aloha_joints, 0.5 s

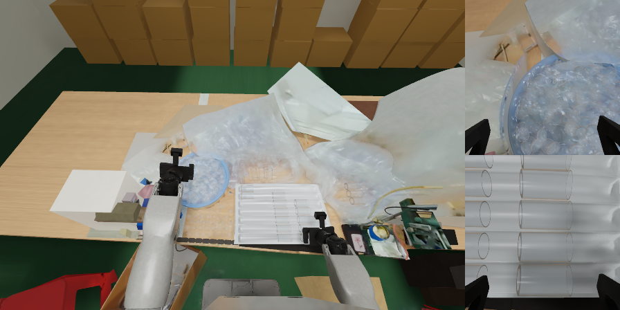R joints 24 -9 -4 90 -4 -38 5, 366 -319 129, 49 -2 -87, 1 -100 3, 89. L joints -6 8 1 -98 0 41 0, 590 296 341, 77 10 -63, 0 -99 -15, 89. Torso joints -30. Base. Camera 159 59 1064, 56 0 -83, 0 -100 0
[-0.113, 0.144, 0.014, -1.711, -0.002, 0.715, -0.008, 0.99, 0.420, -0.153, -0.072, 1.577, -0.066, -0.655, 0.089, 0.99, -0.030, 0.000, 0.000, 0.000]

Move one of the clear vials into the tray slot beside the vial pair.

[-0.113, 0.144, 0.014, -1.711, -0.002, 0.715, -0.008, 0.99, 0.436, -0.153, -0.072, 1.540, -0.072, -0.646, 0.102, 0.99, -0.030, 0.000, 0.000, 0.000]
